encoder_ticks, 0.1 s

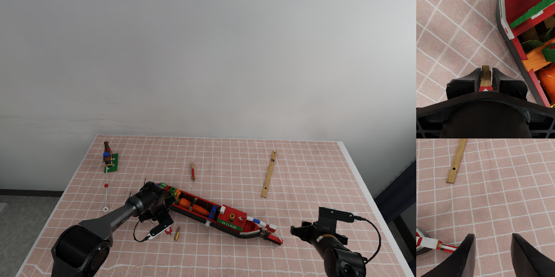R joints -11 50 -41 1 40 -2, 255 -341 213, 67 -11 -73, -17 -99 0, 30. L joints -22 109 -72 8 52 115, 352 172 48, 15 10 -98, 61 -79 1, 17. Camera -43 -37 890, 70 2 -71, 3 -100 0
1924,2621,1581,2057,2508,2028,30,1798,3286,1234,2137,2636,3352,17

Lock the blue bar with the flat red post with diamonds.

1937,2640,1568,2083,2504,2056,31,1798,3271,1209,2133,2677,3360,0
